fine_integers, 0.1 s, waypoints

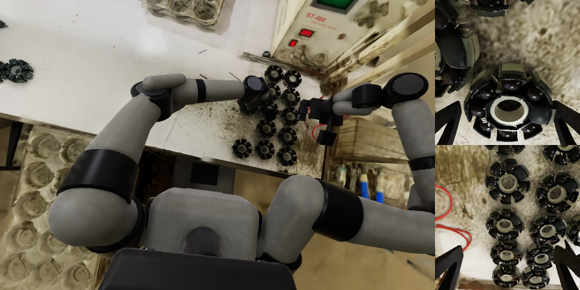R 380 -331 175, 0 0 -100, 0 100 0, 89. L 456 -151 30, -1 0 -100, -62 78 0, 89. Base. Camera 152 16 742, 15 -6 -99, 13 -99 8
38016,-33124,17537,-14,31409,69,8944,45641,-15099,3026,10315,-29603,42,8857,0,0,0

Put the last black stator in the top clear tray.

37994,-33006,17554,-82,31358,56,8980,45646,-15079,2561,10411,-29563,-91,8995,0,0,6
